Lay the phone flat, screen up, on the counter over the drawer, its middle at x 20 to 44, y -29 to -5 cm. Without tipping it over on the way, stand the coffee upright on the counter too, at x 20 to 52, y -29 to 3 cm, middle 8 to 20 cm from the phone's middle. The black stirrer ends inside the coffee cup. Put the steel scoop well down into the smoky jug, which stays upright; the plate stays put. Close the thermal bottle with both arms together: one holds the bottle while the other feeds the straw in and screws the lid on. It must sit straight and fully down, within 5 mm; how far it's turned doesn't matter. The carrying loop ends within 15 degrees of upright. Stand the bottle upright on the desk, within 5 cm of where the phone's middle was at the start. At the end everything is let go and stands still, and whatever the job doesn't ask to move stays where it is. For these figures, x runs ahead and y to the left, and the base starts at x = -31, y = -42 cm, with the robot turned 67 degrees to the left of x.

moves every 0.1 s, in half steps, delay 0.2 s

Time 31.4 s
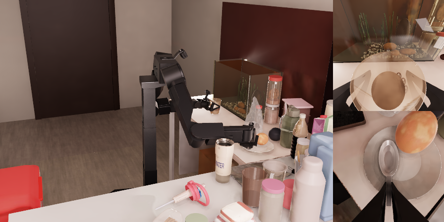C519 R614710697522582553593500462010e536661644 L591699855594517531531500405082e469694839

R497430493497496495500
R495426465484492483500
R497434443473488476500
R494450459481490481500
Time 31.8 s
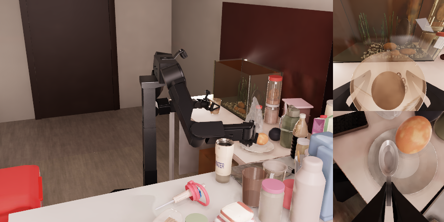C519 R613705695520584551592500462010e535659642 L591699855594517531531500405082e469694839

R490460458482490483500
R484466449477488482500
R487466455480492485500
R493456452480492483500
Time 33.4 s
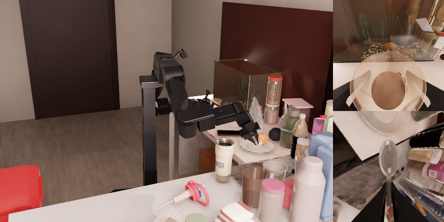C519 R613682651551586506586449498010e519636626 L591699855594517531531500405082e469694839

R495442444470478485500
R486440435465478488500
R489434440465476488500
R488440447469476491500
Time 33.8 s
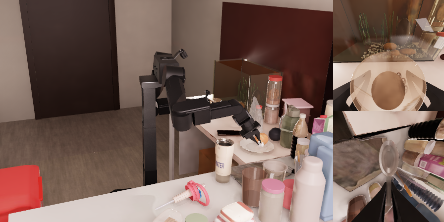C519 R611674637558581495581443516010e513625623 L591699855594517531531500405082e469694839

R488442449469476493500
R485440451468474495500
R481442452470474497500
R479450456474478500500
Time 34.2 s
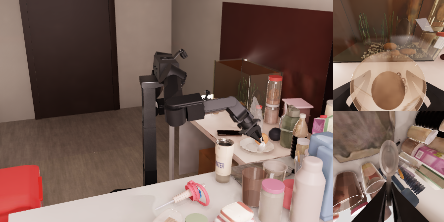C519 R609663620564575484573446542010e505618622 L591699855594517531531500405082e469694839

R475462455477482502500
R481472467482486501500
R478472458482488501500
R473468453479484505500
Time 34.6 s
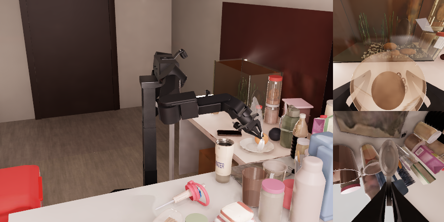C519 R605654610567571479565457562010e498616622 L591699855594517531531500405082e469694839

R475474455485490504500
R473476453483490505500
R470474449476484508500
R473478455483490505500
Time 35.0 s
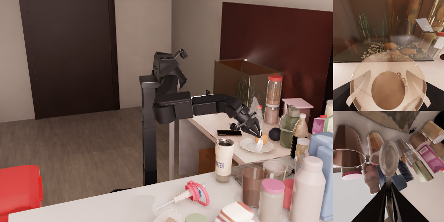C519 R601648600568570476559468574011e493616622 L591699855594517531531500405082e469694839

R469486455485492506500
R470486461483486507500
R470488459487490508500
R480494473493494505500
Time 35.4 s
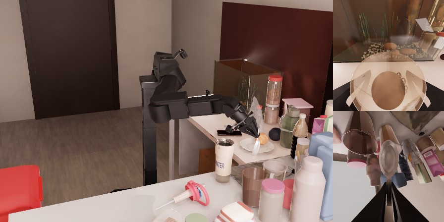C519 R595644592567569473551483584011e488615623 L591699855594517531531500405082e469694839

R487496480493494505500
R486496484491492505500
R485498481493494505500
R484500483493496505500
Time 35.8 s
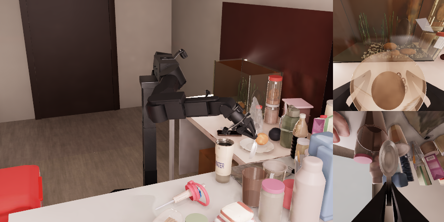C519 R591644586566570472547491588011e486615624 L591699855594517531531500405082e469694839

R490498488495496503500
R491498493495494503500
R491498491495496503500
R492498489495496503500
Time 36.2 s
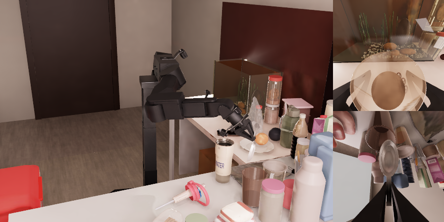C519 R589644582565570471544496590011e484614624 L591699855594517531531500405082e469694839

R493496493495496503500
R496496497
R499496504
R501496504
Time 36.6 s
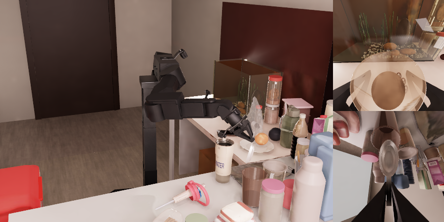C519 R587644580565570470542500591011e484614624 L591699855594517531531500405082e469694839

R501496504
R501496504
R501496504
R503498505
R503498505
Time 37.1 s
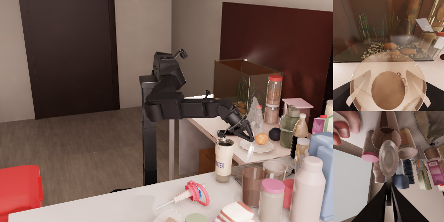C519 R587644580564570470542500591011e484614624 L591699855594517531531500405082e469694839

R503498505
R503498505
R503498505
R503498505
R503498505
R503498505
R501498504
hold
R502498502
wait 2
R507508495 L500498500500500500519
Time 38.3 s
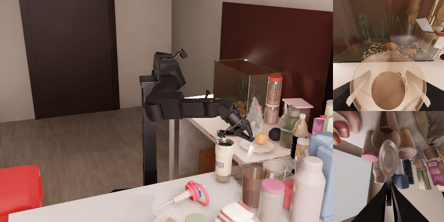C519 R587644580564570470541500591011e484614624 L591699855594517531531500405082e469694839

R512516490 L500498500500500500519
R516536478 L479496493500500500512
R523544469 L458492485
R516548474 L439486474
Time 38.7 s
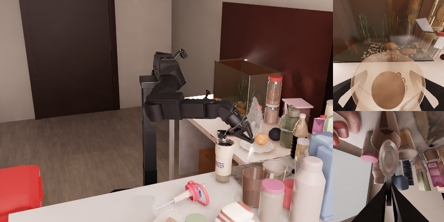C519 R588646580565570471541501591011e485613624 L590700855594517530531500405099e467694838

R505546481 L438478470498500498500
R498544486 L439474466
R500546488 L462480447496504501495
R502548490 L485488427491508505495
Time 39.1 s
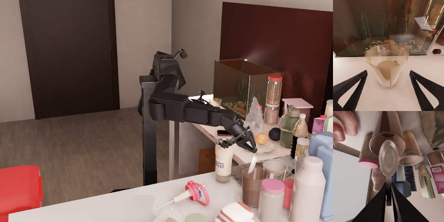C519 R590657577564571470541502591011e489612623 L579699851594519529530500404099e458692836

R504538490 L501486431492508501492
R504538490 L509494429492508501492
R507542491 L518502424493508505492
R503538492 L521500432491508503492
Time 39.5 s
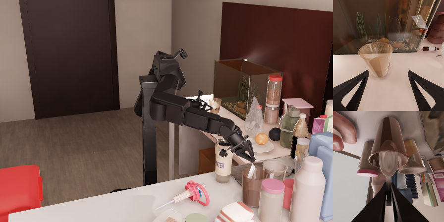C519 R590667577563572471541502591011e491612622 L575698841594522525526499403090e453691832

R504534490 L525492433490508500492
R506534489 L533490430491508503492
R506530491 L533486432492508499492
R504522488 L541488436492510501492
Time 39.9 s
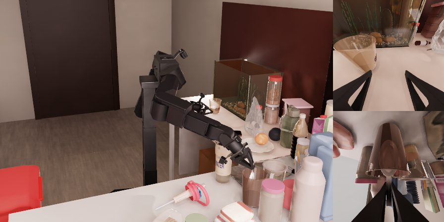C519 R590676577563572471541501591011e494613622 L577701829594530519521497402077e455693828

R506516487 L546496438493512507492
R508516489 L556490430489514504492
R508506489 L563496435489516506492
R506498491 L570502442491516509492
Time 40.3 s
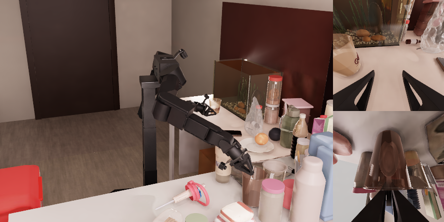C519 R590682577563572471541501591011e497613622 L583701818593535511514493401063e463696825

R502496490 L575500447491516507492
R502496490500502498517 L577500449489518506492
R502496490500502498517 L578504456488520510492
R502496490500504498511 L583502463490520511492
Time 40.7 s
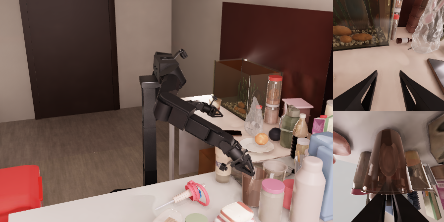C519 R590683577564571471540501591012e498613622 L594703809591542498503489401050e476699825

R501498494 L583500464493518509492
R502498498 L578504466493518509492
R500498498 L579508464492520511492
R492488501 L552502478497512506492
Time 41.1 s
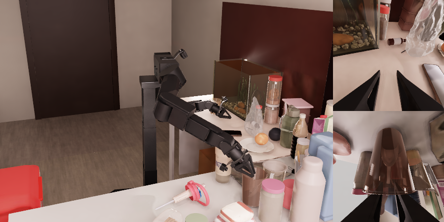C519 R590683576564571470541501591025e498613622 L608705802586549482491481402037e492700827

R483478505 L526496490500502500492
R471460516 L506496491500500500492
R451462527 L504496486498502500492
R447454530 L504494486498502500492
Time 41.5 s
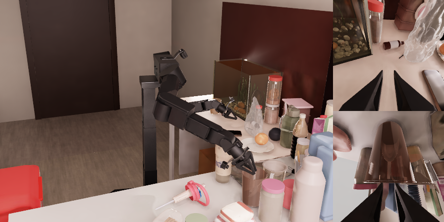C519 R591678576565570470542501591025e495613622 L616705800583551476485478403023e502699829

R455444531 L504496488500502500492
R471430528 L504494488498502500494
R480430521 L504496490498502500495
R488438514 L503498494500500500495
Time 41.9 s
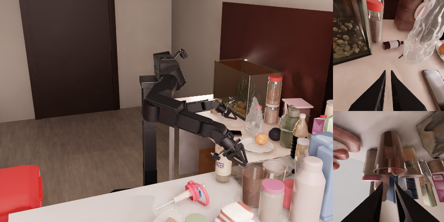C519 R581670580564571470543499590025e483614624 L616705799582551476485478404010e502699828

R490450511e476512508 L501498496
R491458507e481516507 L501496496
R497458506 L502496500
R501462506 L502496500
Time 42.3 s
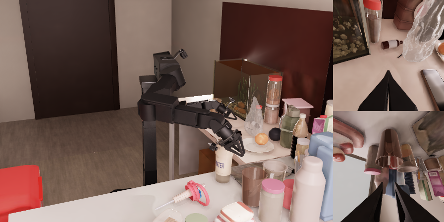C519 R579660581563572470542501591025e478614626 L616706798582551475485478404000e502699828

R501470506 L502496500
R499474506 L502496500
R499476508 L502496500
R501476508 L502496500
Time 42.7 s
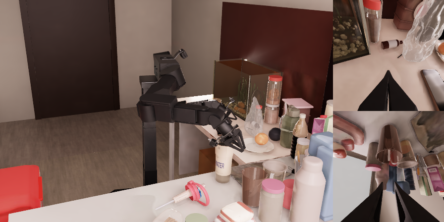C519 R579655581564571470543499590025e476615626 L616706798582551475485478404000e502699828

R501476506 L502496500
R501480506e496510501 L502496500
R499486506e496510501 L502496500
R503488507
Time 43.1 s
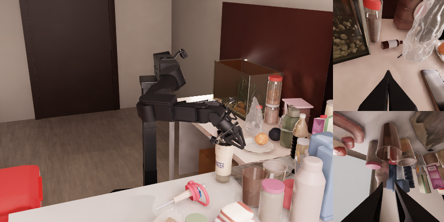C519 R578652581564571470543500590025e476615626 L616706798582551475485478404000e502699828

R501492508
R501492508
R501492508
R499494504
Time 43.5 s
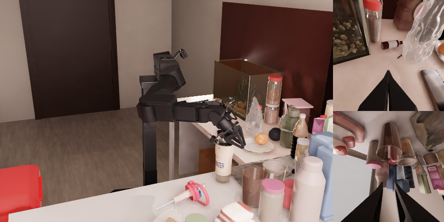C519 R579651581564571470542500591025e476616626 L616705798582551475485478404000e503699828

R496496499
R496496499
hold
hold
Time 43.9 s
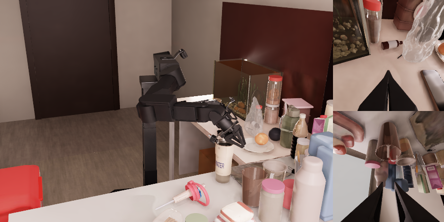C519 R579651582564571471542500591025e476616626 L616705798582551475485478404000e503699828

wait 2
L507500491500508500500
L517502484500514500500
L530508478500522500500
L536514477502528500500
